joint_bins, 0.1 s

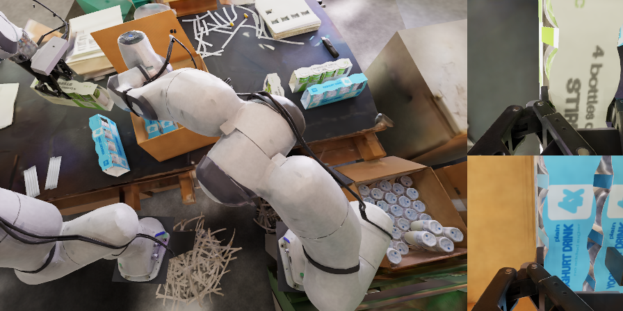R joints 54 46 -8 -74 15 124 15, 494 283 123, -3 14 -99, -41 90 14, 67. L joints 28 11 2 -110 -2 118 -52, 509 595 233, -3 -4 -100, -99 13 2, 53. Camera 43 -70 825, 35 5 -94, 4 -100 -4

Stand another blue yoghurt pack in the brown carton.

127 124 127 125 128 127 130 195 128 122 128 123 128 127 137 38
